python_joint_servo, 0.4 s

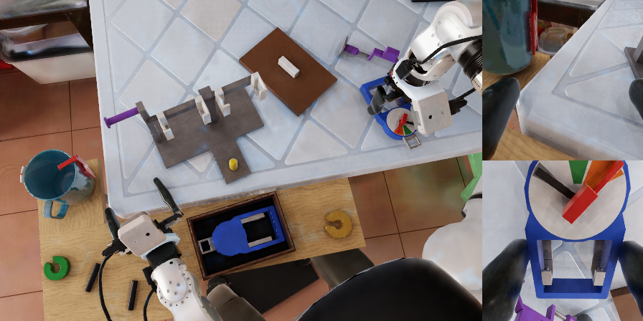R joints -62 -77 55 34 -74 -83 9, 220 -325 59, -5 4 -100, 20 98 3, 64. L joints 1 1 4 -16 -2 13 -4, 319 143 52, 98 -5 -19, -3 -100 7, 83. Camera 141 43 680, 21 -13 -97, -54 -84 0
right.servo_j([-1.091, -1.344, 0.967, 0.586, -1.298, -1.448, 0.158])
right.gripper.move(0.064)
left.servo_j([0.010, 0.025, 0.077, -0.272, -0.028, 0.221, -0.074])
left.gripper.move(0.083)

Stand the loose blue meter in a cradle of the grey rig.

right.servo_j([-1.101, -1.355, 0.959, 0.577, -1.274, -1.449, 0.183])
right.gripper.move(0.023)
